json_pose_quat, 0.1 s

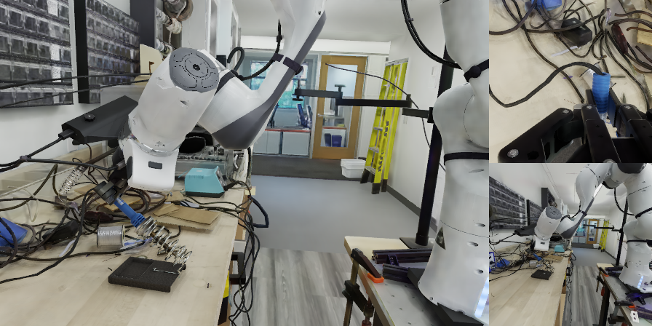R 662 -29 162, 55 -48 -68, -36 -88 32, 17. Camera 381 574 371, 5 -98 -21, -100 -6 5
{"arm": {"position": [0.662, -0.029, 0.162], "rotation": [0.220, 0.910, -0.119, 0.332], "gripper": 0.017}}

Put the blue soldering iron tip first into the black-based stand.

{"arm": {"position": [0.663, -0.029, 0.162], "rotation": [0.219, 0.909, -0.118, 0.334], "gripper": 0.058}}
